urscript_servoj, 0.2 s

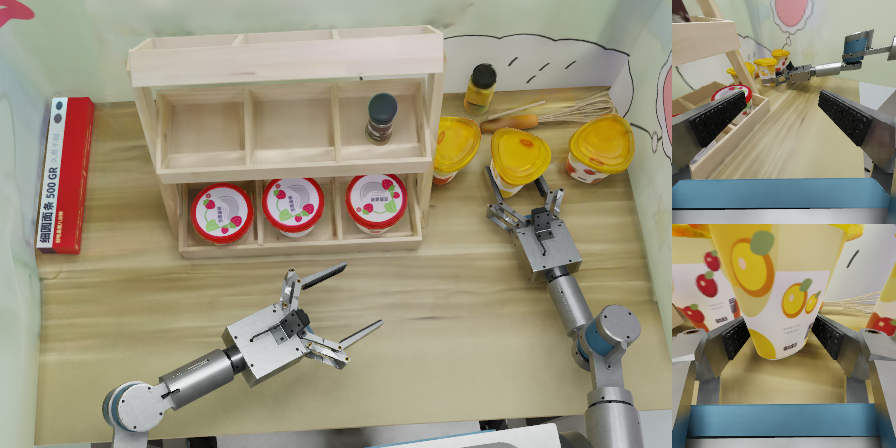R joints 85 -93 -76 -77 -84 -19 76, 544 -332 24, 96 9 -25, 10 -100 -1, 69. L joints 96 86 101 100 -66 -59 -108, 326 -39 162, 38 -86 -35, -92 -40 -1, 92. Camera 59 40 1277, 32 -5 -95, -14 -99 0
servoj([1.4922, -1.6279, -1.3233, -1.3490, -1.4585, -0.3354, 1.3334]) # right
rq_move(67) # right
servoj([1.6712, 1.5050, 1.7615, 1.7446, -1.1470, -1.0260, -1.8766]) # left
rq_move(5) # left

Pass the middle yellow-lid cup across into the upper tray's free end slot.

servoj([1.4922, -1.6279, -1.3233, -1.3490, -1.4574, -0.3355, 1.3335]) # right
rq_move(98) # right
rq_move(1) # left
